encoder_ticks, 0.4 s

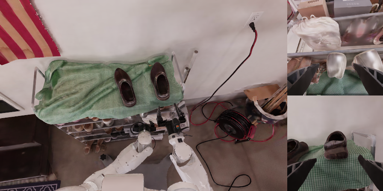R joints -113 -50 88 -137 39 15 -20, 441 -199 340, 98 17 -6, 17 -98 -5, 87. L joints 77 -92 -38 -85 137 -27 -62, 457 -72 83, 76 1 -64, -1 100 0, 77. Camera 54 -48 1237, 46 -2 -89, -2 -100 1
760,1476,3051,488,2497,2219,1820,87,2925,1005,1615,1076,3604,1746,1337,77

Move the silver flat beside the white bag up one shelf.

done
